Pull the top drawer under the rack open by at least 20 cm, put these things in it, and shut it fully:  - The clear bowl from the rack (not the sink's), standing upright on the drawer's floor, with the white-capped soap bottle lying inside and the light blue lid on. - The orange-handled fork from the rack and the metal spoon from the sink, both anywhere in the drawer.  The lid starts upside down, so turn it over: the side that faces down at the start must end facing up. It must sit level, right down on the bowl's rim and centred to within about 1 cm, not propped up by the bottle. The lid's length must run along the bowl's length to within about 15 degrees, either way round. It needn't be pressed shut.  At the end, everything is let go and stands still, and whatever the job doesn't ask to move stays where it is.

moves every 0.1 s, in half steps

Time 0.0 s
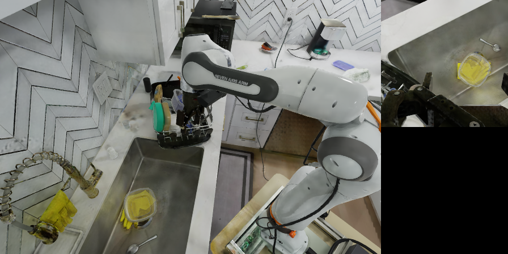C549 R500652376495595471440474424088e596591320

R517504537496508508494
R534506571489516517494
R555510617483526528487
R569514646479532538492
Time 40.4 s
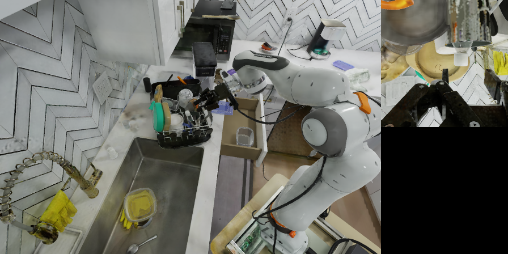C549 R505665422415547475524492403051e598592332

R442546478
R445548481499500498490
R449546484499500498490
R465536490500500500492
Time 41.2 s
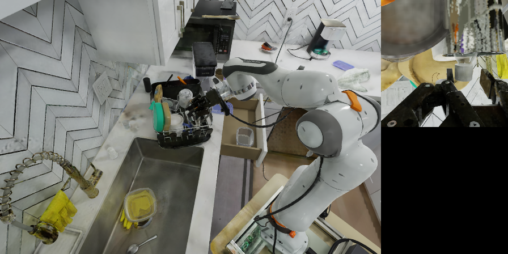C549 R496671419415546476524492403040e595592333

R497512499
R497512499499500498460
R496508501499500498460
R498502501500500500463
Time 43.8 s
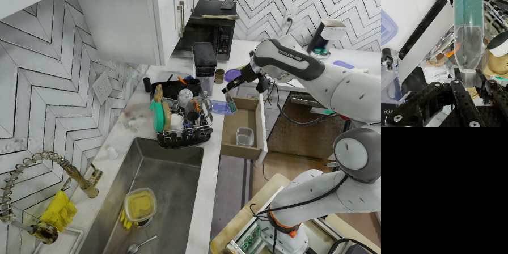C549 R544653439439578513440465428022e610591314

R612594546468568459490
R612596551468568459490
R613598555468568459490
R612596558468568459490
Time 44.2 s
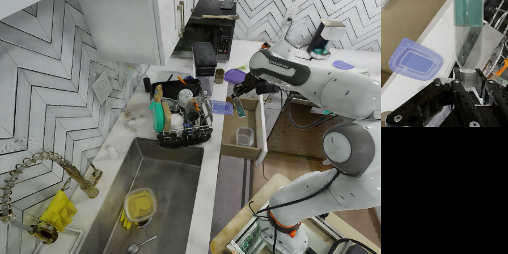C549 R559668445459590516415469457022e605591318

R612594561468568459490
R612592565468568459490
R612592568471568459490
R608606566472564461490
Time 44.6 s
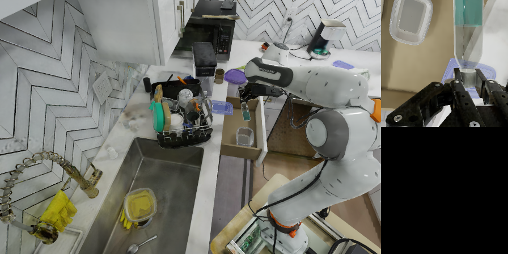C549 R575683452481598511402482491022e600592329

R603618559473560463490
R588632550477550469490
R576640543481540474490
R561644534488528482490
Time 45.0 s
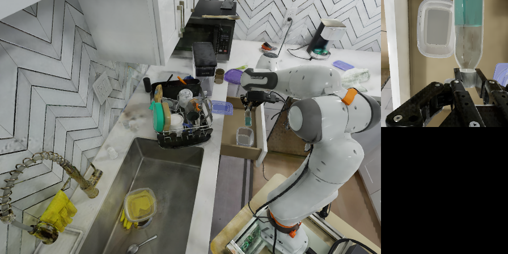C549 R586704457494600502401494514022e596595343

R551644526493520486490
R543644518495512489490
R536646507497508492490
R529638500498508497490
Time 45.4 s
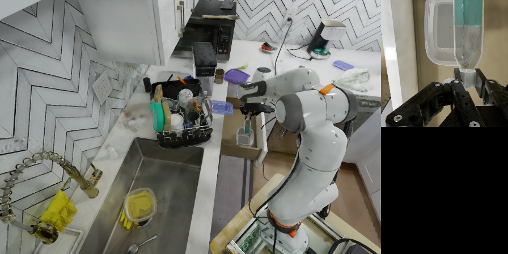C549 R591726460500600500402500519022e592601356

R522628497499506498490
R516584499
R509542499
R504510499
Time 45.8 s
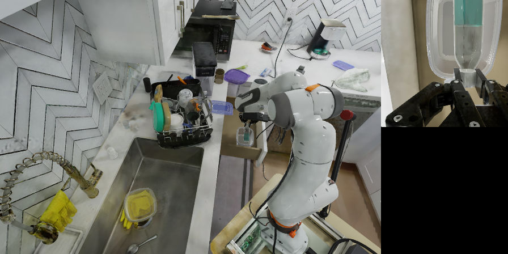C549 R594741459502600500402502521022e590606363

R501492502
R501490502
R500490500
R502490499
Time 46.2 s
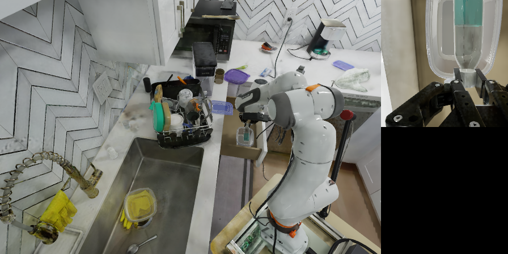C549 R594741460501600500402501521022e591606364

R502490499
R499492498
R498496497
R497498495
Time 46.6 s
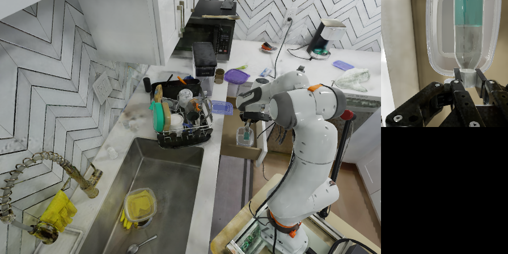C549 R594739460500600501402500521022e591605363

R498500494
R500502493
R501500494
R501500494
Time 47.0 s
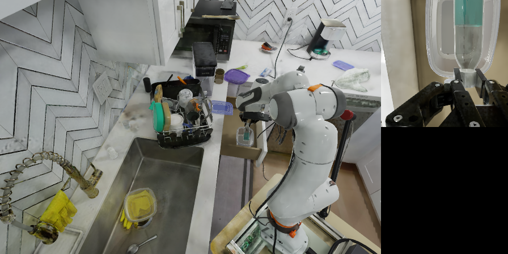C549 R594740460500600500402500521022e591605363

hold
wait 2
R502518499
R502538499
R502554499
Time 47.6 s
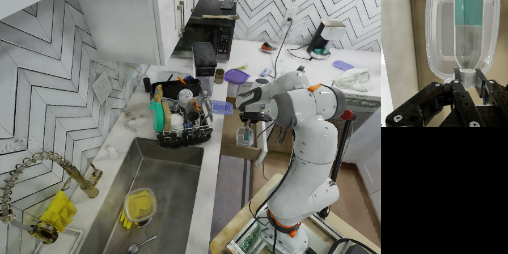C549 R594740459500600499402500521022e591606363

R503568501
R503574508
R502576511
R502576513
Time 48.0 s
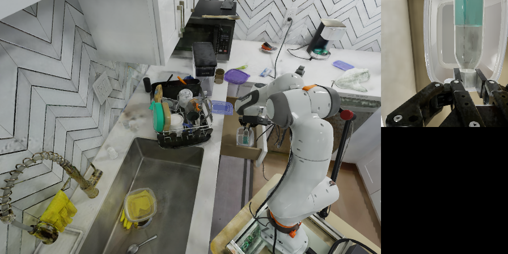C549 R594748457500600498402500522022e590608367

R502574513
R503572515
R504570517
R504554517
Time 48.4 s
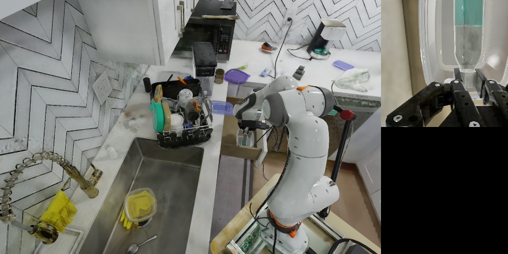C549 R594756457500600498402500522022e590612371

R503540519
R502526521
R500518522
R500516522504500499514
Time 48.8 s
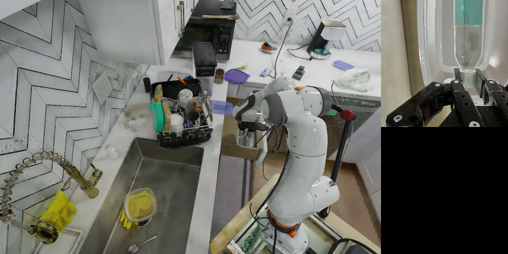C549 R594758457500600498402500522022e589613372

R502518521504500499512
R502518518504500499512
R503516512503500501505
R502512506
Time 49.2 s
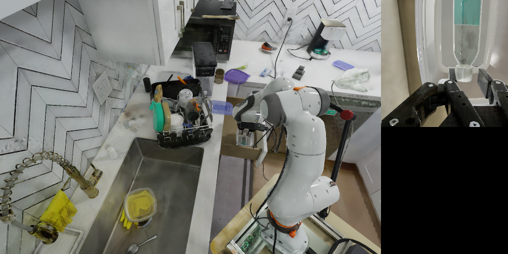C549 R594760459500600500402500522034e589615374

R499506503
hold
hold
R499496498
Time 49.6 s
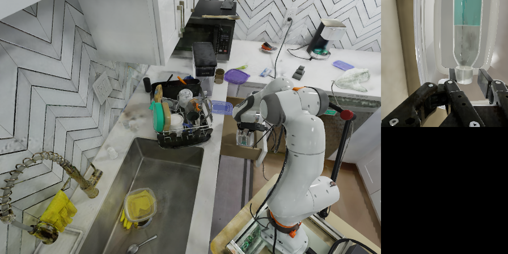C549 R594761459500600500402500522034e589615374

R501496497
R501496497
R501496497
R501496497
R501496497
R501496497
R500474488
R497450481
R495420470
R496398457
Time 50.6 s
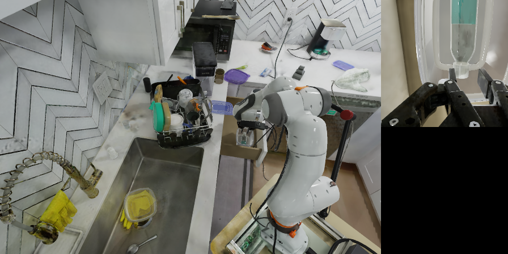C549 R593756460499600501402498522034e590612371

R496364450496498498500
R498338446495496496500
R490318456497480495500
R484310465497466495500
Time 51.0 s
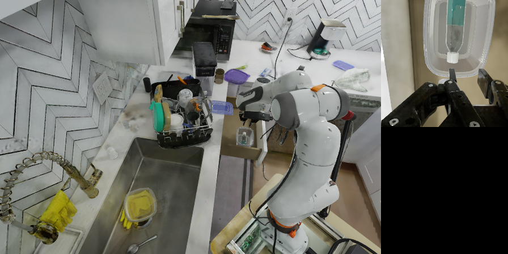C549 R592733459498600502401497516034e592603359

R473314477497444495500
R467322490496428493500
R448354505496412493500
R431384514497404492500
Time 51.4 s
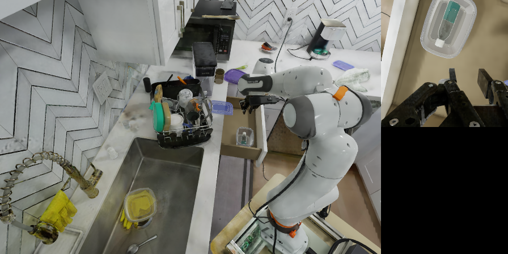C549 R585707459497600502402497479034e594596347

R409436519497398492500
R396476520496396491500
R390502522496396491500
R389518527496396491500
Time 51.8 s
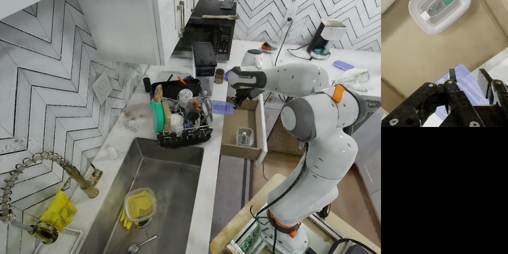C549 R567700461496600502427498432034e592597347

R389522532498398489500
R393522534498398489500
R409518533498412489500
R424514530498426489500
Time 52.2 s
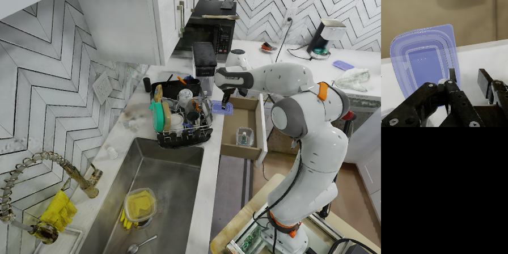C549 R550702464496600501468499405034e587600353

R458510523498452489500
R483508518498474489500
R502508513499488491500
R508506509497494492500
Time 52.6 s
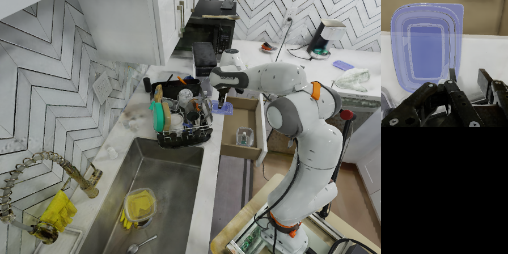C549 R545702465496600500483500401034e585602356

R509506506497498492500
R509506506497498492500
R507506507497500492500
R505506504
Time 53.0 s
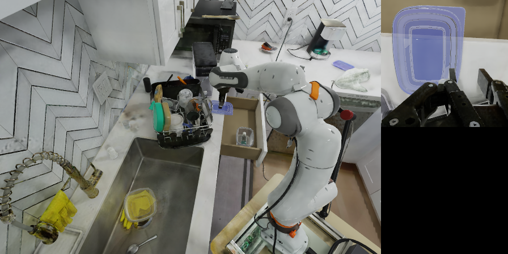C549 R546703466499600499485499401034e585603357

R502504503
hold
hold
R498498497
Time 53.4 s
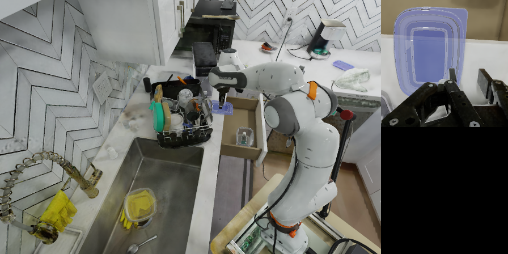C549 R546703467500600499485499401034e584603358

R498498497
hold
hold
hold
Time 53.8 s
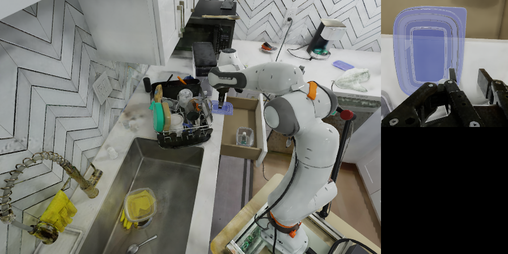C549 R546703466500600499484499401034e584603358

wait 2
R503526498
R507554496503502501500
R508576497
R504590499
R501580502
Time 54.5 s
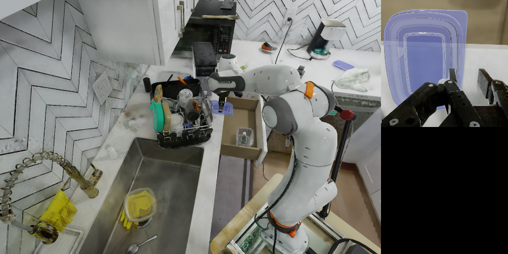C549 R547712465501600498483498402034e583605360

R498564504
R499538506
R496520505
R498510504
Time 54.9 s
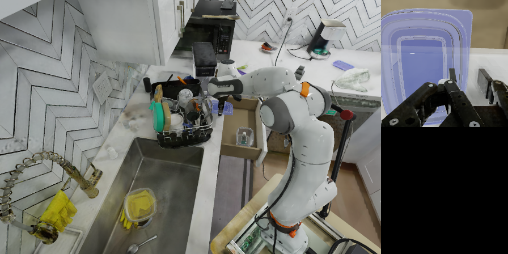C549 R547717466501600498483498402034e583606362

R498506504
R498508504504500502466
R498508504504500502466
R498508501504500502469
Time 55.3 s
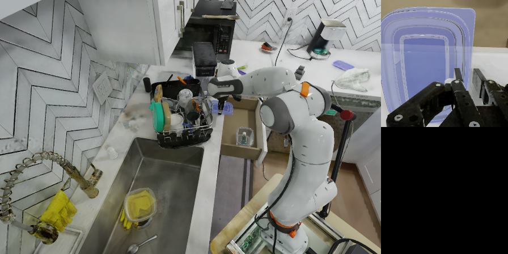C549 R547717467500600499483499402017e583606362

R501510497501500502479
R501508494500500500488
R501508494500500500488
R501508494500500500488
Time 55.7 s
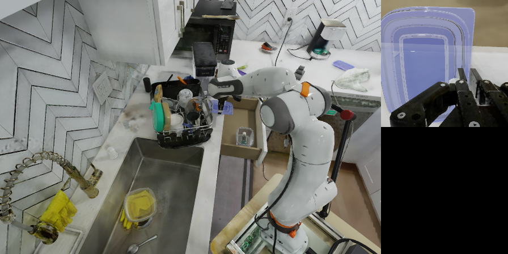C549 R547717467500600500483500402012e583606361

R501508494
R501508494
R501508494
R501508494
R501508494
R501508494
R501508494
R501508494
R501484494
R501458494
R506430491497510499490
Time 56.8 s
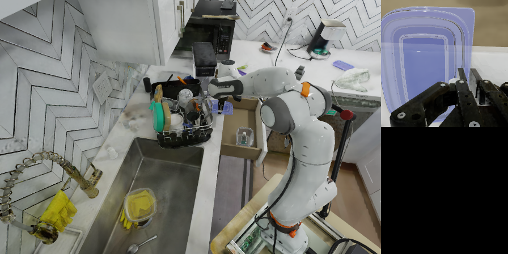C549 R547717467500600501482501402012e583605361

R512404490497518499490
R531410482497546499490
R548426478497568499490
R558452472496584501490
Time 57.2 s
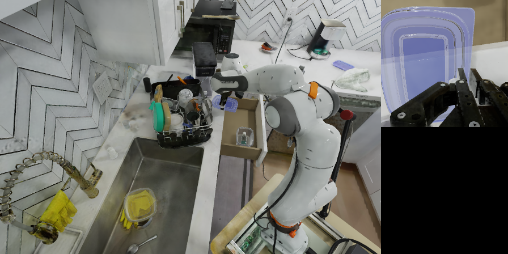C549 R551708466500600502460502409012e585602357

R561470465496592501490
R560478461496596501490
R557476460497598502490
R556474461498598504490
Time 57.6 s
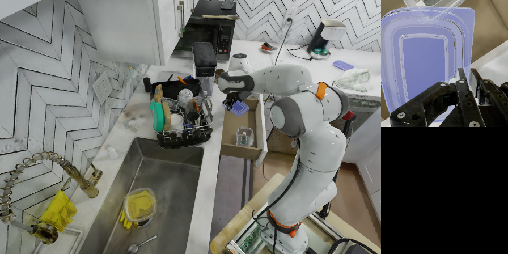C549 R562707463502600500421502438012e588600353

R554472462498598504490
R552474463501598504490
R551478464501596504490
R545514466501586504490
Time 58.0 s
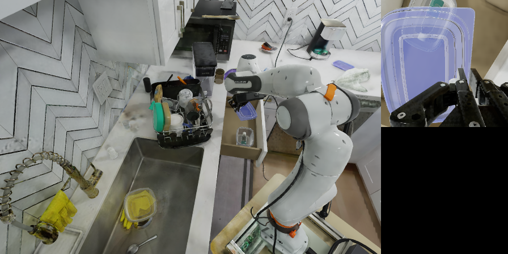C549 R571707459502600499401502484012e590598349

R540548466501574504490
R530582469501556504490
R522600471501542504490
R513602477501530504490
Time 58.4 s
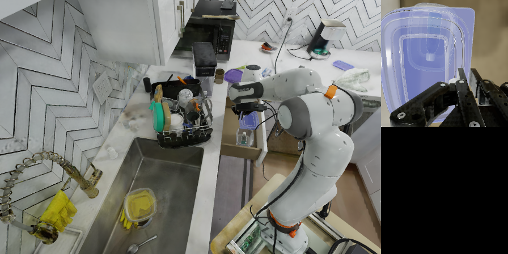C549 R577719453502600500401502512012e591598349

R508600483501522504490
R504590488501514504490
R502584492499508503490
R498578494499506503490
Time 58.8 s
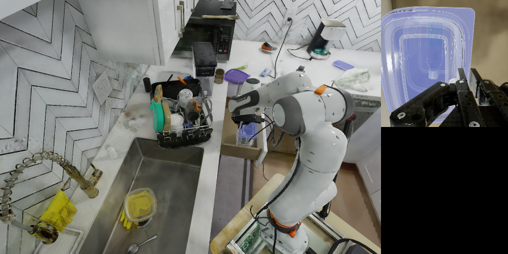C549 R579735449501600500402501519012e589600354

R497576495
R493550500
R490526507
R488504510
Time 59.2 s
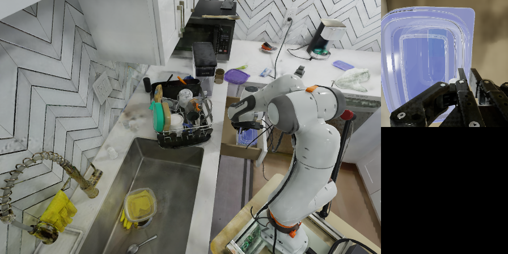C549 R580744447502600500402502520012e587603358

R485492514
R485490514
R487490513
R487490513
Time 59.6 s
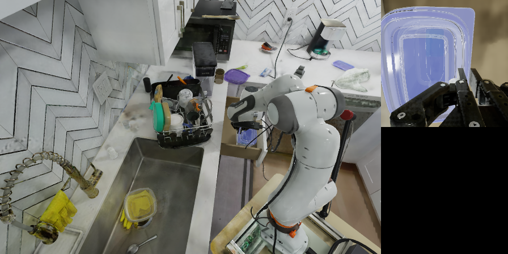C549 R579743448501600500402501521012e587603358

R493490512
R497494507
hold
R502500496
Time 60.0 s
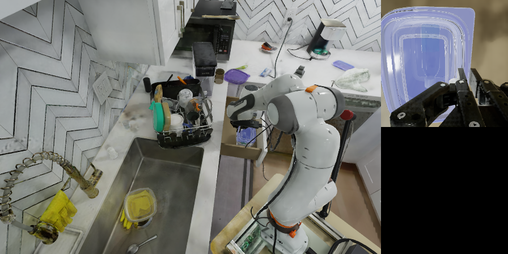C549 R578742450500600501402500520012e587603358

R504502495
R505502497
hold
hold
